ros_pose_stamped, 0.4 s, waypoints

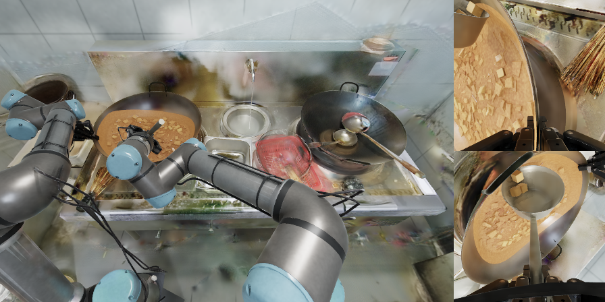R 471 269 399, 83 15 -54, 30 70 65, 16. L 602 591 245, 21 -44 -88, -35 80 -48, 8. Camera -75 -14 965, 63 -1 -77, -2 -100 0
right_pose: {position: {x: 0.4705, y: 0.2690, z: 0.3993}, orientation: {x: 0.302, y: 0.823, z: 0.242, w: 0.415}}
right_gripper: {position: 0.0163}
left_pose: {position: {x: 0.6016, y: 0.5913, z: 0.2452}, orientation: {x: -0.198, y: 0.948, z: -0.242, w: 0.059}}
left_gripper: {position: 0.0080}

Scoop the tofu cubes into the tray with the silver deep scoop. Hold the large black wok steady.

right_pose: {position: {x: 0.5407, y: 0.2372, z: 0.3719}, orientation: {x: 0.420, y: 0.851, z: 0.245, w: 0.198}}
right_gripper: {position: 0.0000}
left_gripper: {position: 0.0005}
